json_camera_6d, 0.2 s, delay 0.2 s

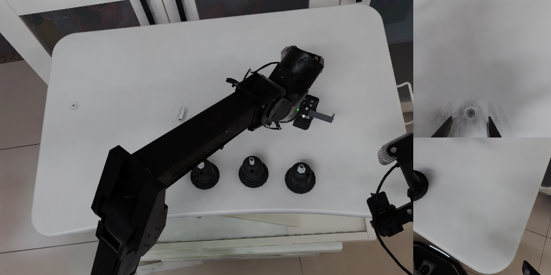R 297 75 734, -12 -14 98, 91 -42 5, 84. L 162 -59 914, 31 -4 95, 90 34 -28, 29. Camera 849, -13 -40 -90
{"right": {"position": [0.297, 0.075, 0.734], "rotation": [-0.402, -0.898, -0.180, 0.908, -0.416, 0.048], "gripper": 0.084}, "left": {"position": [0.162, -0.059, 0.914], "rotation": [0.315, -0.938, -0.142, 0.896, 0.344, -0.280], "gripper": 0.029}}

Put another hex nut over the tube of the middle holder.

{"right": {"position": [0.297, 0.075, 0.734], "rotation": [-0.402, -0.898, -0.180, 0.908, -0.416, 0.048], "gripper": 0.085}, "left": {"position": [0.165, -0.059, 0.924], "rotation": [0.314, -0.937, -0.151, 0.897, 0.345, -0.277], "gripper": 0.030}}
